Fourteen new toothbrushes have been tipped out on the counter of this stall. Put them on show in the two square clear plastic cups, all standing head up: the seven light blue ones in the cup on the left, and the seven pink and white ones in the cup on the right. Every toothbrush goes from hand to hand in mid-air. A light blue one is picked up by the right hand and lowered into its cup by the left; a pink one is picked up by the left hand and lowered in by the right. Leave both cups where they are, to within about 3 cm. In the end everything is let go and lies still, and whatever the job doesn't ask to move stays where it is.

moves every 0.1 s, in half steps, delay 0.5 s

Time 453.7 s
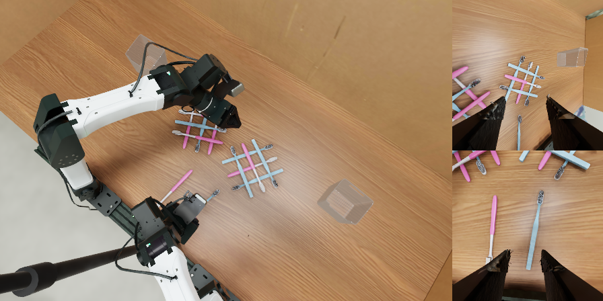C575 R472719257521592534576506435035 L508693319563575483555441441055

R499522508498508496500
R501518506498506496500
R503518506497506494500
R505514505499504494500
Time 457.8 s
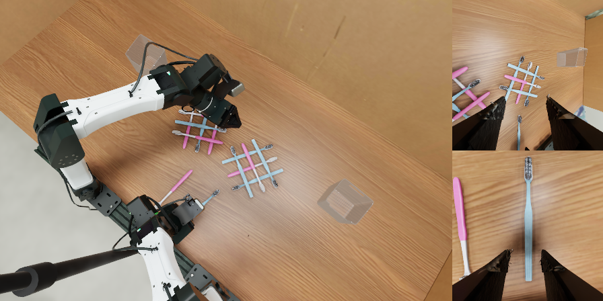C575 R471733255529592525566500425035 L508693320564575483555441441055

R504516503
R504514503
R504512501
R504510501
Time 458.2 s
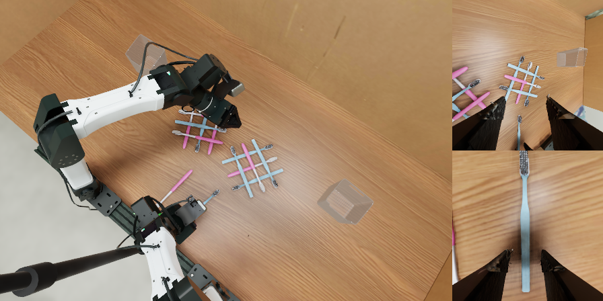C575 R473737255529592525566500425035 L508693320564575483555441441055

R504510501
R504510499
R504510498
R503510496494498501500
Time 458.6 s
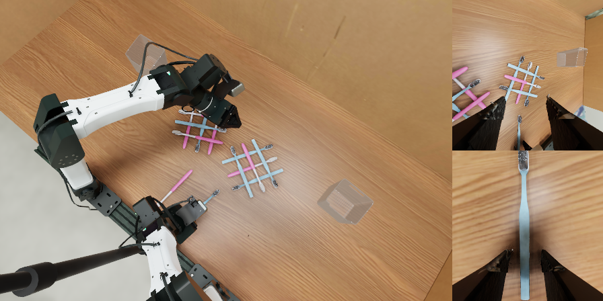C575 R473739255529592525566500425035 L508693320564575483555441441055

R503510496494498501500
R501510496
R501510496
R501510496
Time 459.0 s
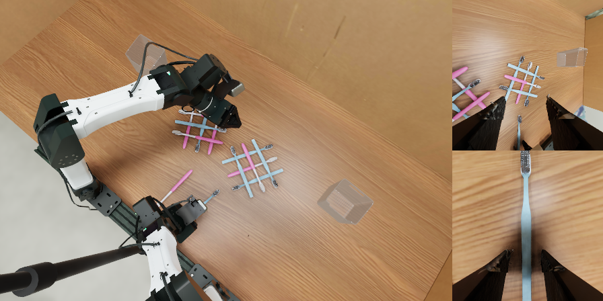C575 R473739256529592527566501425035 L508693320564575483555441441055

R501508496494498501464 L498498502
R501506496494498501464 L496496502
R501504496494498503488 L492492503
R499504494494498503490 L488488504
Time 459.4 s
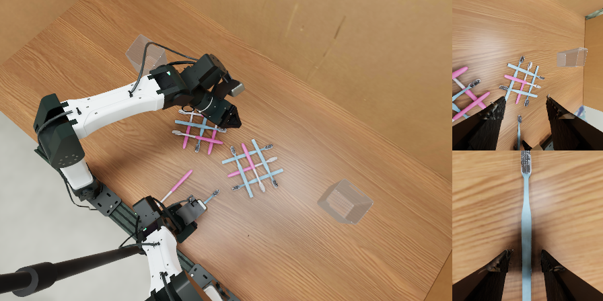C575 R473739256529592527566501425035 L508693320564575483555441441055

R499504494494498503490 L482484504
R499504496494498503490 L480480505
R493482505499498506490 L481460507503500494500
R484460516503498508490 L479438513507500489500
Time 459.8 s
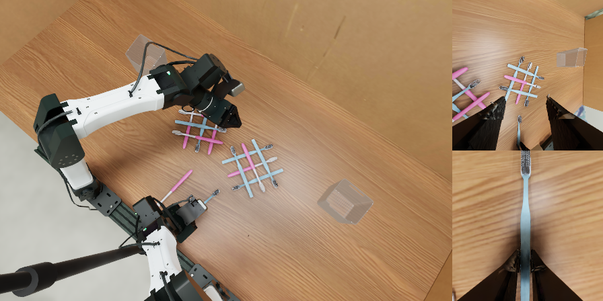C575 R473739256530591527566500425010 L508693320564575483554441441055

R480432521505498511490 L476434515507500489500
R474406532514498516490 L476434515507500489500
R486396532522490515490 L475444511505498491500
R503398524528482511490 L473454510505498493500
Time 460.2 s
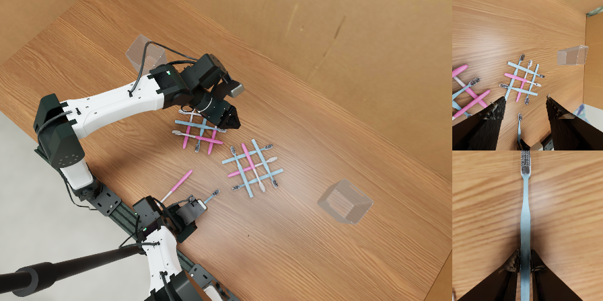C575 R473739256530591527566500425010 L507693319563576482554441441055

R507424519523484505490 L477460507503498494500
R512430533525480505490 L477458509503498494500
R518434544527476507490 L475458507503498494500
R516440544525476507490 L477458507503498494500
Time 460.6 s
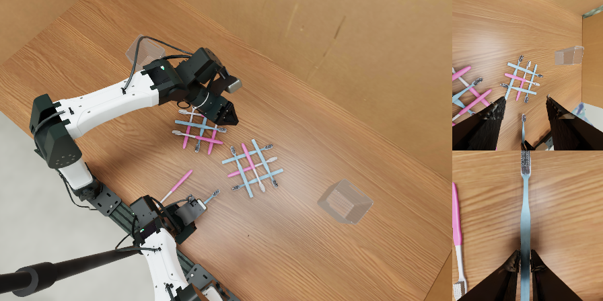C575 R473731256529592527567501425010 L506689320564575482553440439055

R522446546525472503490 L477456507503498494500
R529456551524470501490 L477456507503498494500
R526462543522472499490 L479458507505498493500
R526464547522466497490 L477456507505498493500
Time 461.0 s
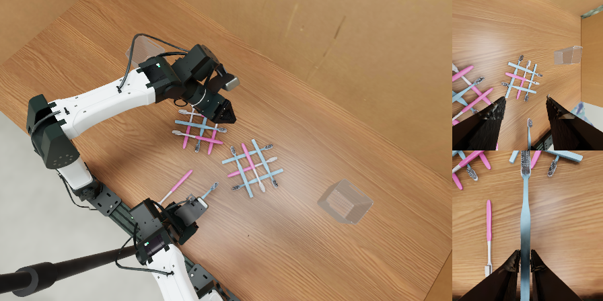C575 R474719259522589541571514431010 L504687321564575482552440439055

R525466555524464499490 L476456505503498494500
R522470548520466499490 L477456507503496494500
R518480548518462498490 L477458507503496494500
R520484558520460499490 L477456507503498494500
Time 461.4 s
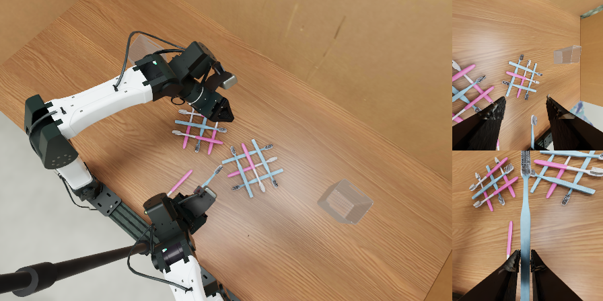C575 R479710269515581557575528440010 L503686321564575482552440439055

R512490549514464500490 L479458507503498494500
R506492548512462500490 L481460507505498493500
R505480558518462502490 L480464503503498494500
R510470565523464503490 L480466503503498494500
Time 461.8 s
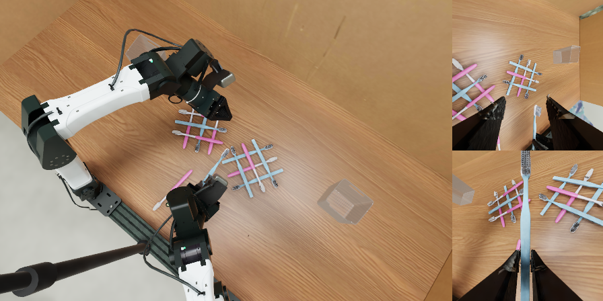C575 R486705278509572569580536452010 L501684322564574482552440439055

R513462569527462505490 L494490499500496498500
R516448577535460506490 L505518493496496501500
R506444566533462504490 L507524493496496502500
R501446558527464503490 L512546486493496507500
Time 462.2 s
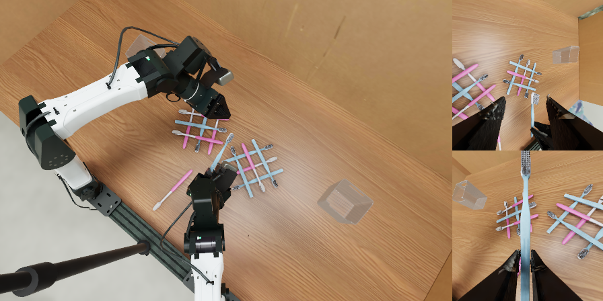C575 R491704288501564576584541465010 L500683322565574482552440439055

R501444556527468503490 L518562484491496509500
R502444550524474501490 L512564486491496511500
R499452536516480500490 L507562489492494513500
R495458527512484498490 L505554491493492511500
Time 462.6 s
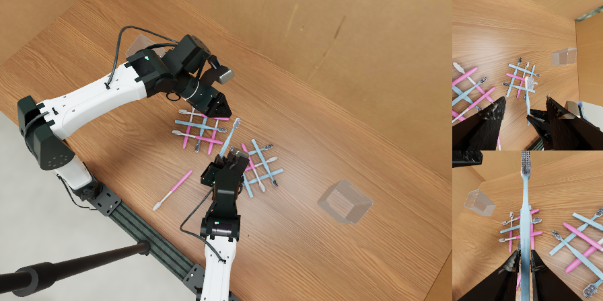C575 R498703298491556583586546479010 L502681323567572483550440438055

R499460524510488499490 L505550491495492509500
R501464520510490499490 L497548492493494511500
R500466518510490499490 L495546495493494511500
R500464516510492499490 L495544495493494511500
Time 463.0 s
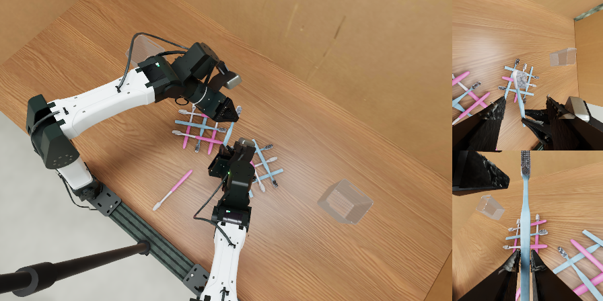C575 R500701305482549585587549490010 L506685321567572482549439438055

R500464516512492498490 L493538495495494511500
R500464514512492498490 L489536495495494511500
R500464514510492499490 L488532498495494511500
R500470512510492499490 L486530498495494511500
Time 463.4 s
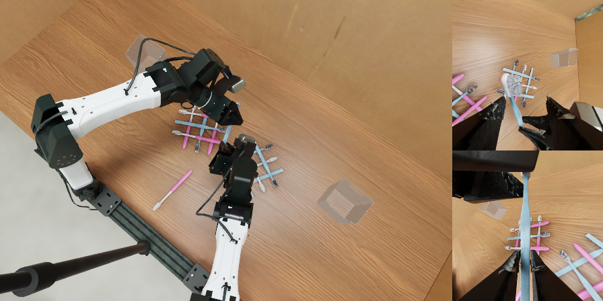C575 R500701306479549585587549492010 L509689320567572482549438438055

R497474508510492499490 L484528498495494509500
R497480506508492499490 L482526498495494509500
R497482504508492499490 L482526498495494509500
R497482504508492499490 L484522498495494509500
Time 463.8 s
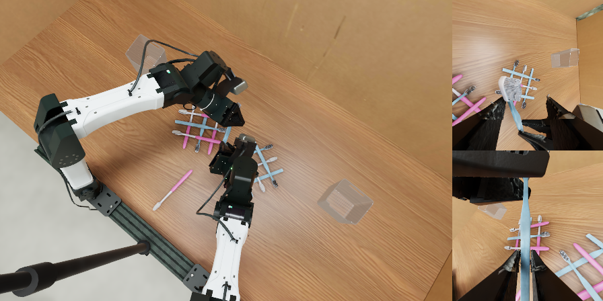C575 R500701306479549584587550493010 L510690320567572482549439438055

R497482504508492499490 L484522498495494509500
R497482504508492499490 L484522500495494509500
R497484504508492499490 L484522498495494509500
R496486502506494499490 L484522500495494509500
R496488502504494499490 L484522498495494509500
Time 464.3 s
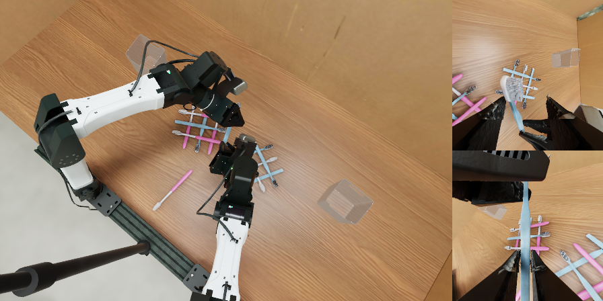C575 R500701306479549585587550493010 L510691320567572482549439438055

R498490502504496499490 L484522498495494509500
R498490502504496499490 L484522500495494509500
R498488502504496499490 L484522498495494509500
R498488502504496499490 L484522500495494509500
R498490502504496499490 L484522500495494509500
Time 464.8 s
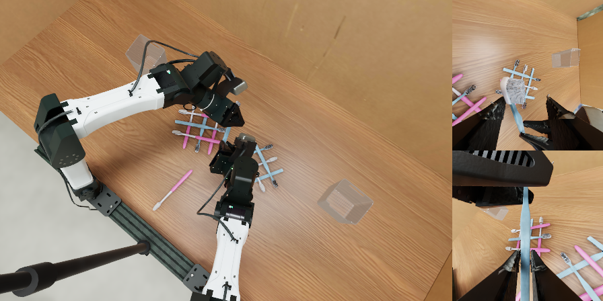C575 R500700307478548585587550495010 L510691320567572482550439439055

R498490502504496499490 L484522498495494509500
R498490502504496499490 L484522498495494509500
R498490502504496499490 L484522498495494509500
R498490502504496499490 L484522498495494509500
R498490502 L484522498497494508500
R498492502 L486518500497494506500
R498492502 L490508501499496504500
R500492502 L492502501
R500494502 L494502501
R500494502 L494502501
R500494502 L494502501
R500494502 L494502501
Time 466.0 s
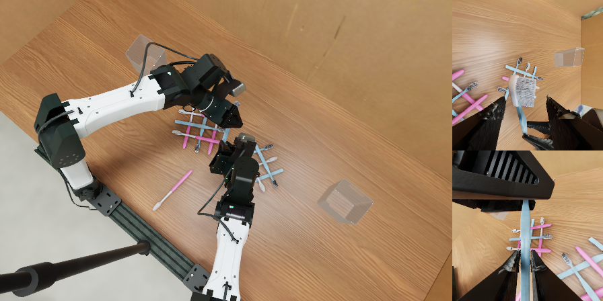C575 R500699307477547585587550496010 L509693319565574482552439440055

R500494502 L494502501
R500494502 L494502501
R500494502 L494500501
R502494502 L496496501
R500494502 L498494500
R500494502 L498494500
R500494502 L498494500500500500460
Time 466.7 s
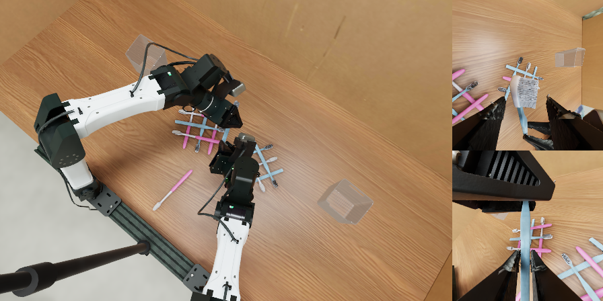C575 R499699307477547585587550497010 L509694319565574482553439441055

R500494502 L498494500500500500460
R500494502 L498494500500500498467
R500494502 L500494502502500498485
R500494502 L500494500
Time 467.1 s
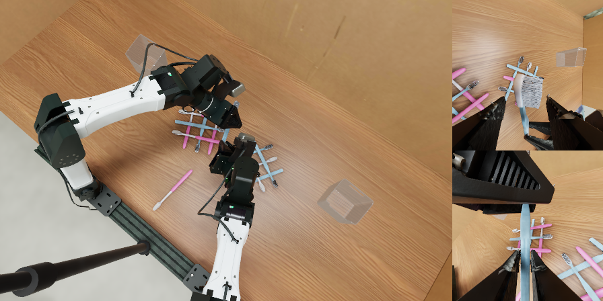C575 R499699307477547585587550497010 L509694319565574482553439441055

R500494502 L502496500
R500494502 L502496500
R500494502 L502496500
R502494500502500500522 L502496500
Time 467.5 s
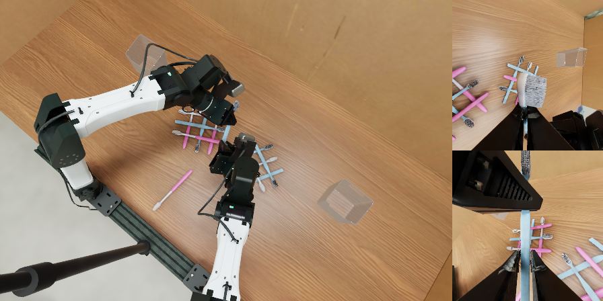C575 R500699307477547585587550497010 L508694319564575482555439442005

R502494500502500500522 L502496500
R501492496502500500516 L502496500
R503490492 L502494500
R507484479 L495486511
R510480468 L489480522502504498497
R509486461495494495500 L477462539508502497497
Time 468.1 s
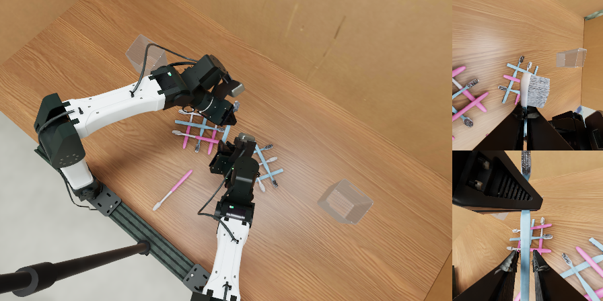C575 R500699307477547585587550497031 L508694319564575482555439443005

R509498457489490491500 L474440562516496496497
R506502465491488489500 L480432563519496492497
R511494472496486486500 L476430566525494493497
R513492474496482484500 L464430569528494494497
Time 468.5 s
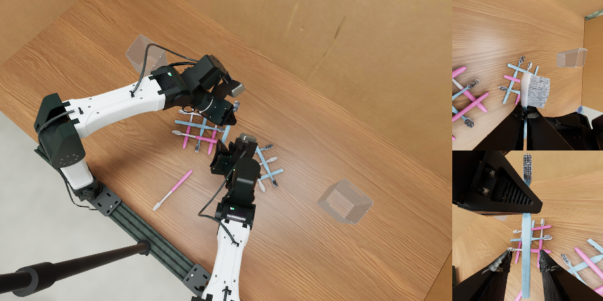C575 R501697306477546586587549497031 L508695319563575482555440442004

R516496470494482483500 L458422578531492494497
R510494481498484486500 L470426562527494492497
R512500480498482484500 L465432559529494492497
R517508474494480483500 L458438562530492494497
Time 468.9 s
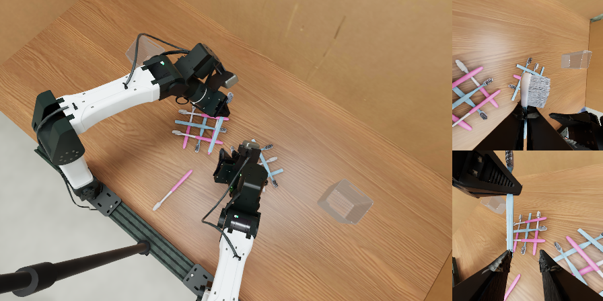C575 R503697299476552582588547496031 L503692326562577485558443441004

R524516469491478479500 L445440574532490496497
R516510480496482484500 L457450556526492497497
R516518482494480483500 L455456554526494499497
R517530478490480483500 L451458557526494499497
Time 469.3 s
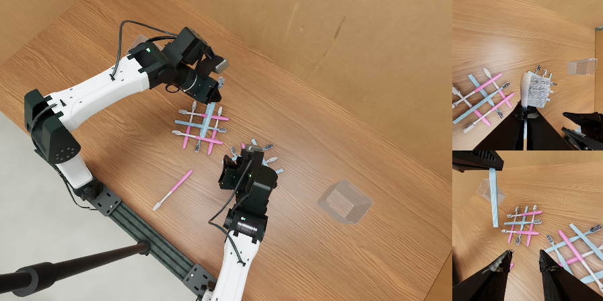C575 R505698295474558577591541500031 L497687335561579496561450439004

R525538475486478482500 L438458570530490498497
R516532482490482485500 L451462555524492499497
R518530486490480485500 L450468549524494501497
R520536481488480483500 L446470553524494501497
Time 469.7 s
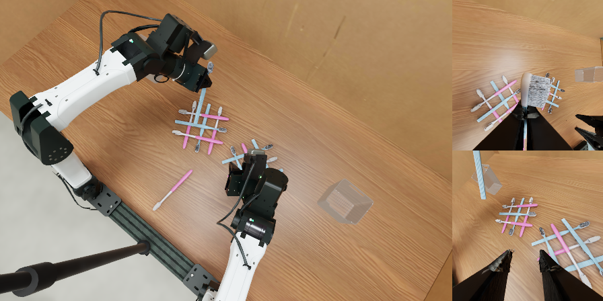C575 R509699290474565572594532506031 L490682345561579509564457436004

R527546476483480480500 L434470565527490503497
R520538481488484483500 L448472549522492501497
R522538483488484483500 L448470547522492501497
R524542479486482482500 L444470552524492501497
